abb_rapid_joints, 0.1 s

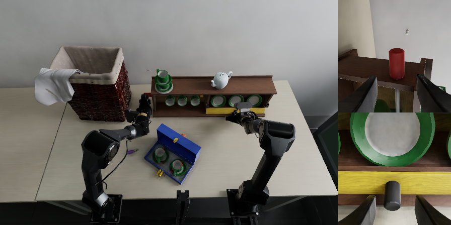R joints -12 115 -47 -19 -22 9, 442 -368 46, 74 -4 -67, -5 -100 0, 43. L joints -32 112 -55 -43 -39 -65, 471 121 167, 95 -6 -31, 31 -1 95, 43. Camera -158 4 998, 55 0 -83, -3 -100 -3
T_ROB_R: MoveAbsJ [-12.1,115.3,-47.3,-18.5,-21.7,8.6], vmax, fine, tool0;
T_ROB_R: g_MoveTo 42.6;
T_ROB_L: MoveAbsJ [-32.3,111.7,-54.8,-42.7,-39.1,-65.3], vmax, fine, tool0;
T_ROB_L: g_MoveTo 43.4;

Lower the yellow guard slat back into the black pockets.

T_ROB_R: MoveAbsJ [-11.5,117.1,-48.6,-17.0,-23.2,7.2], vmax, fine, tool0;
T_ROB_R: g_MoveTo 41.9;
T_ROB_L: g_MoveTo 44.0;
